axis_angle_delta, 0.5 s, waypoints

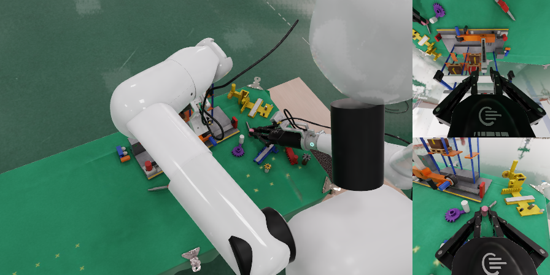R 551 -171 32, 76 43 -49, 49 -87 1, 17. L 563 135 299, 45 6 -89, -13 99 0, 32. Camera -133 351 1196, 52 -24 -82, -42 -91 0

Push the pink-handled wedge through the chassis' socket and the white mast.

right position: -0.1 0.0 3.4; rotation: -0.41 -0.69 0.60 0.3; gripper: 0.0
left position: 0.0 0.0 0.0; rotation: -0.81 -0.27 -0.52 0.9; gripper: 3.3
